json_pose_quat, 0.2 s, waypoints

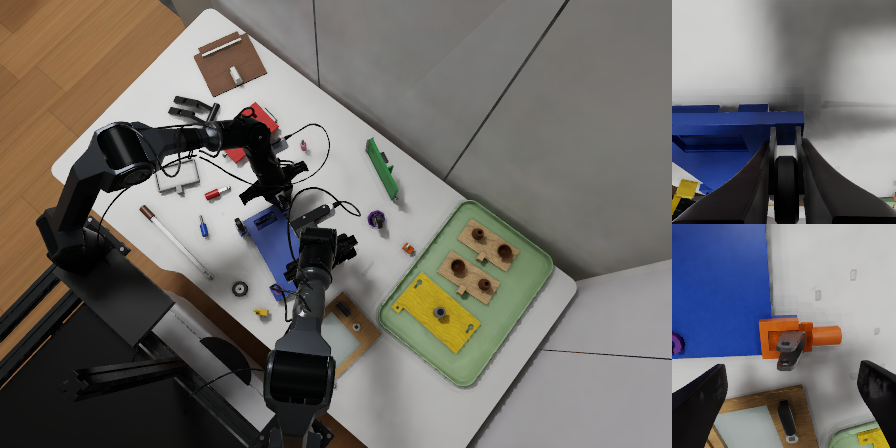R 302 -115 83, -2 -3 -100, 93 -36 -1, 94. L 357 51 39, -20 -47 -86, 94 -34 -3, 19. Camera 204 -239 1191, 16 14 -98, 64 -77 0
{"right": {"position": [0.302, -0.115, 0.083], "rotation": [0.006, 0.824, 0.567, -0.014], "gripper": 0.094}, "left": {"position": [0.357, 0.051, 0.039], "rotation": [0.138, 0.788, 0.557, -0.222], "gripper": 0.019}}

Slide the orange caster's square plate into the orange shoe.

{"right": {"position": [0.304, -0.110, 0.074], "rotation": [-0.002, 0.829, 0.559, -0.007], "gripper": 0.095}, "left": {"gripper": 0.000}}
